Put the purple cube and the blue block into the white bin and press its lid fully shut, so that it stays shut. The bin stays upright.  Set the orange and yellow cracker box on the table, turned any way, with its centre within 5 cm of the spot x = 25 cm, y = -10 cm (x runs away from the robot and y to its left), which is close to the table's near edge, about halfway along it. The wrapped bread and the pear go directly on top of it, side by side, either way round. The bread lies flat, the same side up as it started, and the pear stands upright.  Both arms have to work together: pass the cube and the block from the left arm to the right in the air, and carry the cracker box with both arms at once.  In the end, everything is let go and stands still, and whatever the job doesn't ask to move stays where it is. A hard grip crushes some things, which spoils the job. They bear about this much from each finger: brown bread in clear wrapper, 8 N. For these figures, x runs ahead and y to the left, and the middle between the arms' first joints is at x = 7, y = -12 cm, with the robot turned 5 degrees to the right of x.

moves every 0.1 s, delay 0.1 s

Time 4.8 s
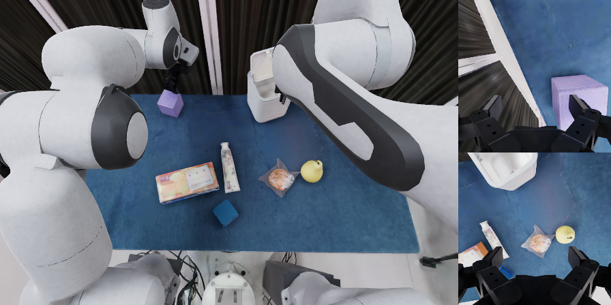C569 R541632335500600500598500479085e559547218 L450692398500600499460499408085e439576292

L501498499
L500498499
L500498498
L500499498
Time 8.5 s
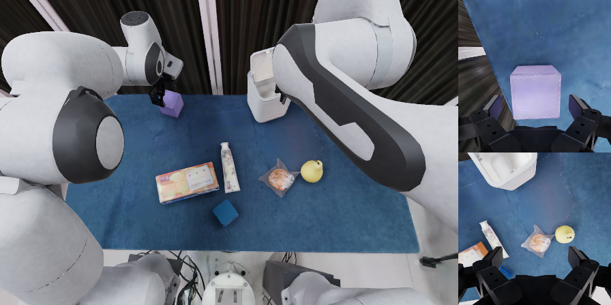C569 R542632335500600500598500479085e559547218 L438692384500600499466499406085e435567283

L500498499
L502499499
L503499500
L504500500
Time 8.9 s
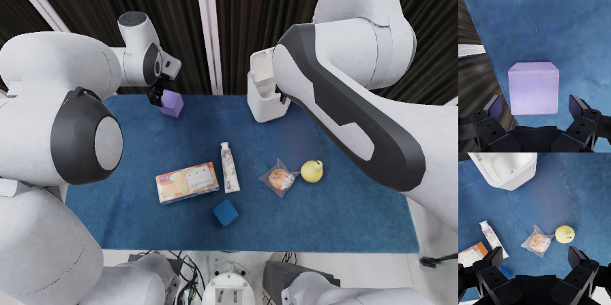C569 R542632335500600500598500479085e559547218 L437692384499600500467500406085e435567283

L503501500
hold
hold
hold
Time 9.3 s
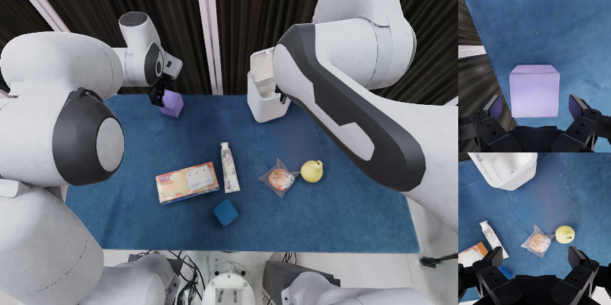C569 R542632335500600500598500479085e559547218 L438692383500600500467500405085e435567283

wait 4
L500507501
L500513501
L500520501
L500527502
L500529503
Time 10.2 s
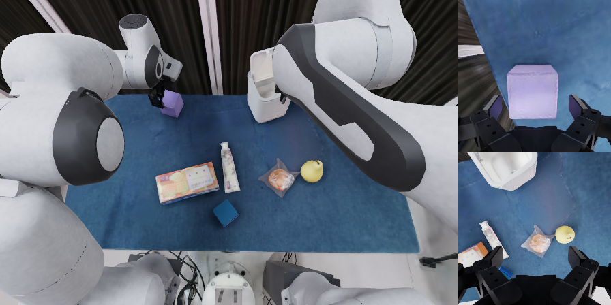C569 R542632335500600500598500479085e559547218 L438693383500600500468500405085e435567283

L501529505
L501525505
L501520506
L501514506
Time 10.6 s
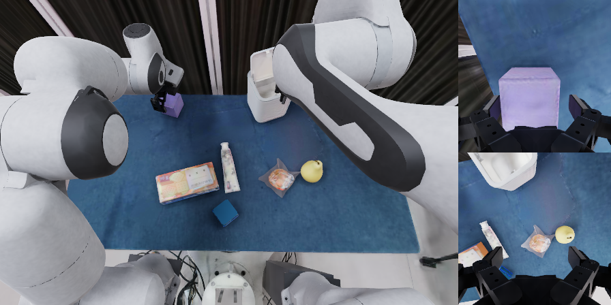C569 R542632335500600500598500479085e559547218 L438700382500600500468500405085e436569285

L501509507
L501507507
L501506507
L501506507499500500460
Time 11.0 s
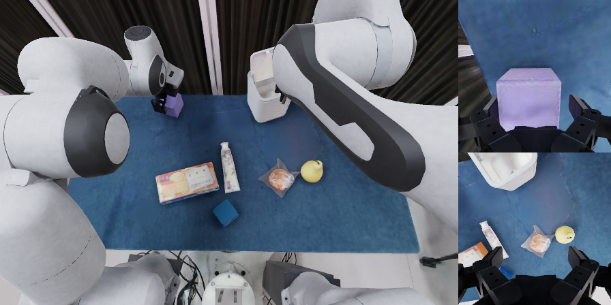C569 R542632335500600500598500479085e559547218 L437701382500600500468500405085e436570286

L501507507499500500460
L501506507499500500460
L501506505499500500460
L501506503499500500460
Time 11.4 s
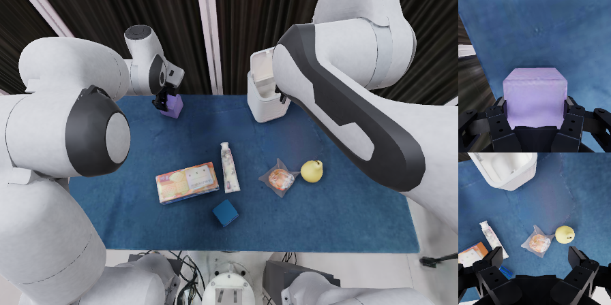C569 R542632335500600500598500479085e559547218 L438701383500600501468500405060e436570286

L501505501499500500460
L501505500499500500460
L501505500
L500505499
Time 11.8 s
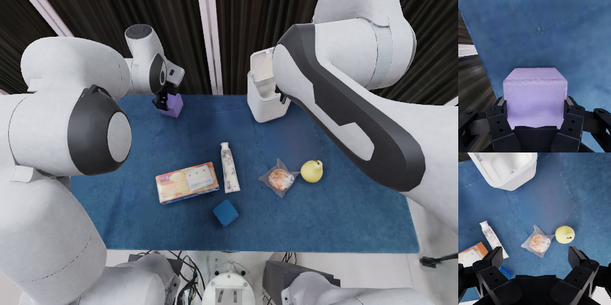C569 R542632335500600500598500479085e559547218 L438701384500600500468500405060e436571287

L500505499
L500505499
R497500499500500503500 L500495499
R495500498500500506500 L500486499
R489499497501499513500 L501475498499500497490
R484498495502498520500 L501464497498499494490
R483496494502497523500 L502452494497499488490
R484495492502497524500 L501442490497499483490
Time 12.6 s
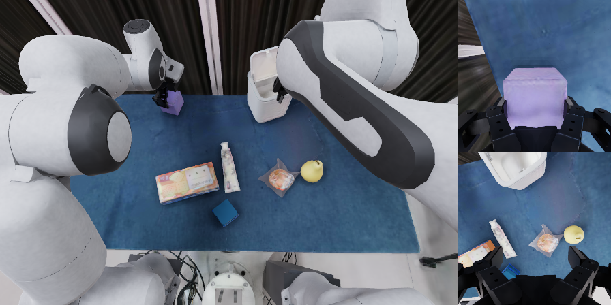C569 R539632335490599501597510480085e560547217 L439698386503600499470500405060e435571287

R485495492502498520500 L500445488498500484490
R482495493502497521500 L501448482498501484490
R478494493503497524500 L507453477498501484490
R475494493503496526500 L515455470497500480490
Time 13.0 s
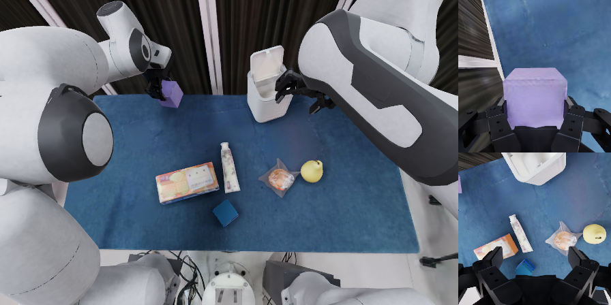C569 R536631334471596503594529481085e562547214 L439685385519598497474502404060e431567282

R475494493503497527500 L519455465497499477490
R476493493503497526500 L521455458497499477490
R477493493504497525500 L520456454497499477490
R480493494503497521500 L517463456498500482490
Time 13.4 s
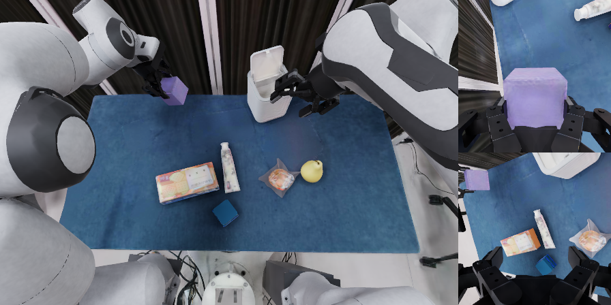C569 R530631332448586504584551484085e564547213 L445675380542591494478504403060e428563278

R480492494503497521500 L518464455499500483490
R479490493503497522500 L520463453499500482490
R480490494503497520500 L518467456499500484490
R481490494503497520500 L518466454499500483490
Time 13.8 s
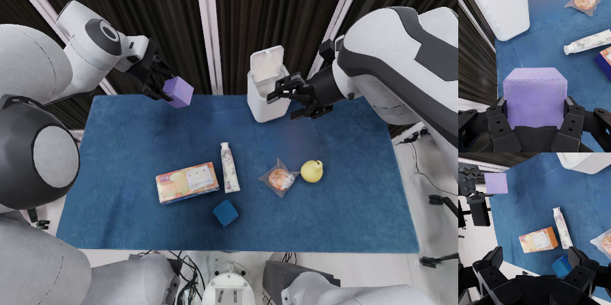C569 R527631331435576505575565487085e565547213 L450668373557582493481505402060e426560272

R480489494503496521500 L519464453499499482490
R481489495502496520500 L517468456499499484490
R481490496503497521500 L517467455499499484490
R481491498503497522500 L519465453499499483490
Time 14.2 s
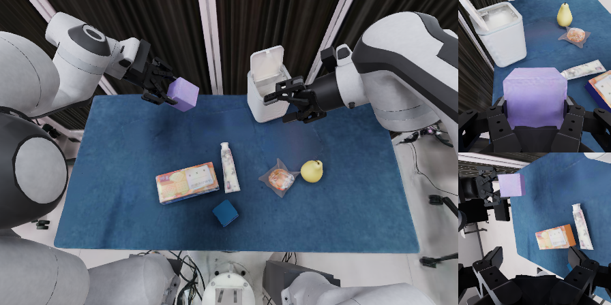C569 R522629329422562505561578490085e567548213 L457659364573568492485505401060e426556266

R482493499503497519500 L517468456499499484490
R482495500502497519500 L518467454499498483490
R482495502502497521500 L519466453499498482490
R483495504502497519500 L517470456500498484490
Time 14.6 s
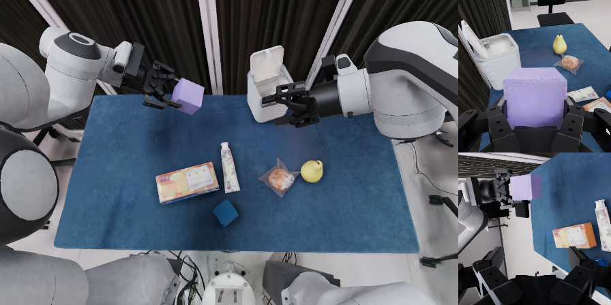C569 R518627326412547505547588493085e567548214 L462650357585553492489504401060e426554261

R484497505503497519500 L518469454500498484490
R483496506503498520500 L519467453500497483490
R485496506503498518500 L517470456500497485490
R485496506503498519500 L517469454500497484490
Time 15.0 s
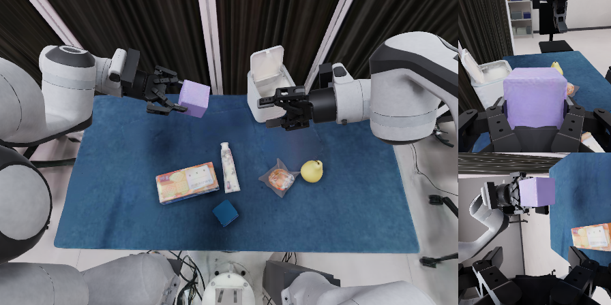C569 R514626325405531503531595495085e567548219 L468642349593536493492502400060e427552256

R485496507503498519500 L518467453499497482490
R487496508503499517500 L514472457500497485490
R486497508503499516500 L515473457500497485490
R486497508504499515500 L515474458500496485490
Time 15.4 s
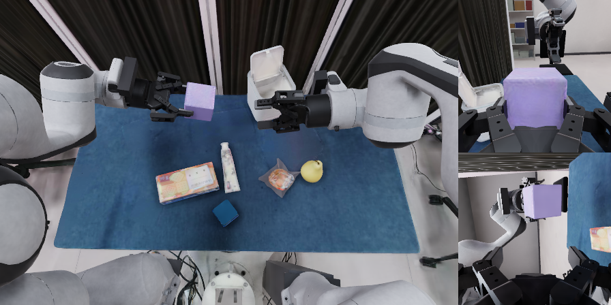C569 R510626324401515502515599496085e565548224 L474635341598519495495500400060e428550251

R488496508504499513500 L512478463500497488490
R486497508503500510500 L514481466500497490490
R484497508503500508500 L514483470501497491490
R484496508503500507500 L514485473501498492490
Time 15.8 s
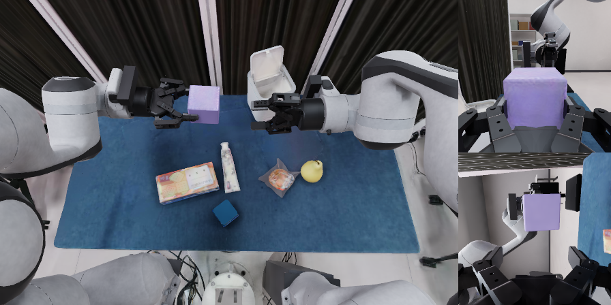C569 R507626324400506501506600497085e563548229 L478629335600505497497498400060e429549247

R483495507503500506500 L515489474502499496490
R484496508502501505500 L516492476
R485497508502501504500 L517493478
R486498508502501504500 L516493479
